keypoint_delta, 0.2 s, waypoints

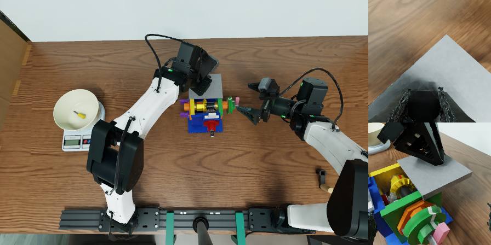R 177 627 312, -84 28 46, 48 2 88, 92. L 46 656 400, 45 77 45, 71 -1 -70, 20. Camera 799, -4 94 34, 100 4 0

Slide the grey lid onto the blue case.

R500500500502500504498500496 L500501490486500515514500487
